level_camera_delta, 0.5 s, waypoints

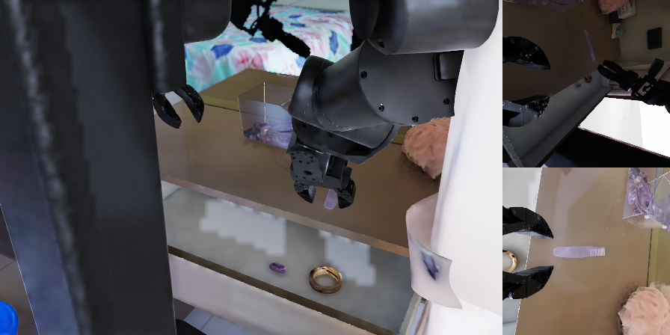R 137 448 723, 22 80 56, 93 -1 -36, 47. L -137 383 941, 52 52 -67, -79 0 -61, 45. Camera 604, 0 47 88, 100 0 0

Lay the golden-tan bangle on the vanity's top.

R486516432503504499528 L500500500500500500501
